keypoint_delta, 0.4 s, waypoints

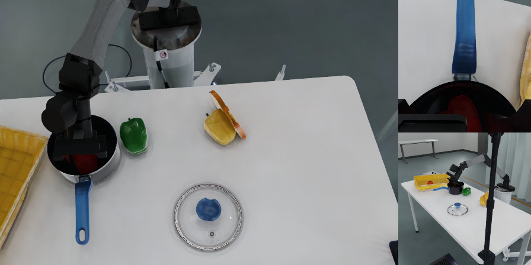R -291 928 432, -5 82 -57, -97 -17 -15, 69. Camera 971, 1 87 48, 100 -1 0

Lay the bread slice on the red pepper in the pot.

R527384536520494500511502494
